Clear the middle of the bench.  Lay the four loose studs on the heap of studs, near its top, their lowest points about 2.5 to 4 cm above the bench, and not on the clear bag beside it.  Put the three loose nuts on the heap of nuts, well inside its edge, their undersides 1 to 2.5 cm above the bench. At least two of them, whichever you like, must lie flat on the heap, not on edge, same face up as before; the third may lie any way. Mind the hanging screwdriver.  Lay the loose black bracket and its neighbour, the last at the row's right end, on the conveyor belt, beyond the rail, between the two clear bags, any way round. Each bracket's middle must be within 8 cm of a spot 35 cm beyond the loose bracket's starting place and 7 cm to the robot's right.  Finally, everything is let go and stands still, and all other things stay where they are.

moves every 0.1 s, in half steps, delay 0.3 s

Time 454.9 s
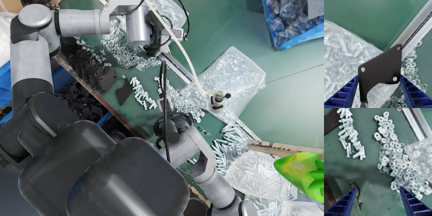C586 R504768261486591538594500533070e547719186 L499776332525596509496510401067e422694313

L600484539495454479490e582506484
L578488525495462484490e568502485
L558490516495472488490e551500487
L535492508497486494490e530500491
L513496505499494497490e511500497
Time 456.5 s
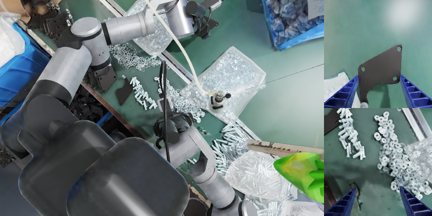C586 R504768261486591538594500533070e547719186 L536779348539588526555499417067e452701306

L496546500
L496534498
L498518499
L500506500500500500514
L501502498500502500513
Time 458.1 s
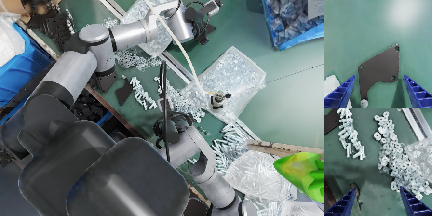C586 R504768261486591538594500533070e547719186 L535787347539589526555500417073e454703303

L482466483
L497488494
hold
L498500504
L498500504
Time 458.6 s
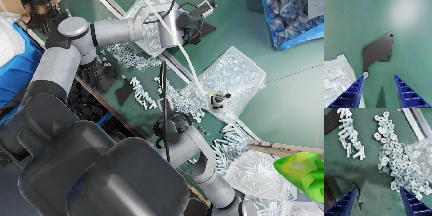C586 R504768261486591538594500533070e547719186 L529776341538588527557500418050e441703308

L498500504
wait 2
L495500497e496500500
L485500485e487504499
L474500468499498502500e474508497
L463498450498498504500e463512496
L456494439498498504500e455514496
L446488432499496502500e447514493
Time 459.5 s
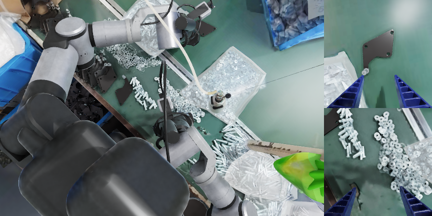C586 R504768261486591538594500533070e547719186 L527776340538588528558501419050e439703308

L442482427500496500500e441512491
L440478426501496498500e441510488
L441474429501494498500e445506488
L445472433499494497500e449504488
L454472443500496496500e457502490
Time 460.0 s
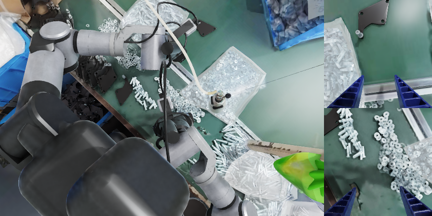C586 R504768261486591538594500533070e547719186 L511773322534589530563502422050e425706306

L466476458e468500492
L480484473499498497500e482500495
L492494489e492500498
hold
hold
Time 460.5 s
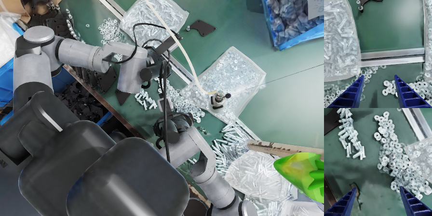C586 R504768261486591538594500533070e547719186 L501767311535589531566500425050e415707303

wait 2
L496506495e495502497
L479520488e479510484
L456538476499498502500e457518467
L438548464497494501500e438522450
L426552452497494501500e426520436
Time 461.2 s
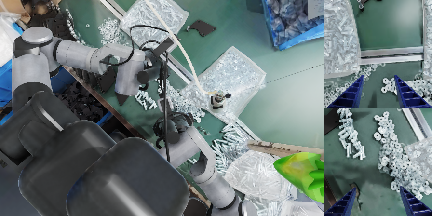C586 R504768261486591538594500533070e547719186 L499767310535588532567500426050e413707302

L414550444497492501500e416514424
L410540439497492501500e413502418
L411530437497492501500e417492415
L420520442498492499500e425484420
L431510451499494502500e438478430
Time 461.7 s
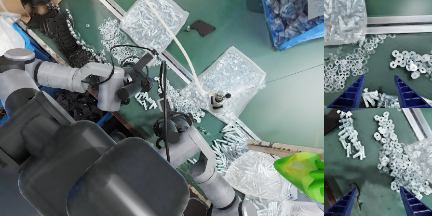C586 R504768261486591538594500533070e547719186 L482779300533588534571500429050e397711288

L446504461499494502500e456480446
L470500476e473486467
L488500489e489494487
hold
hold
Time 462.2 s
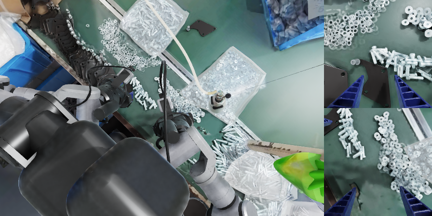C586 R504768261486591538594500533070e547719186 L464782288531588535575500434050e381708271

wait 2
L500516504500498500500
L502532505500496500500
L500538504500494500500
L498540499
L496530498
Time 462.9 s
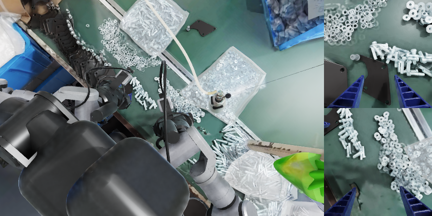C586 R504768261486591538594500533070e547719186 L464785288531588536576500435050e380708269

L496518498
L501506498500500500460
L502502496500500500460
L501502498499500502463
L501502498499500502463
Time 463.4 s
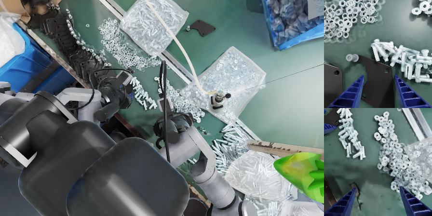C586 R504768261486591538594500533070e547719186 L464791289530588536577500436044e381709267

L501502498500500500463
L497486496
L497470494
L524446497500516500490
L553430499500532500490
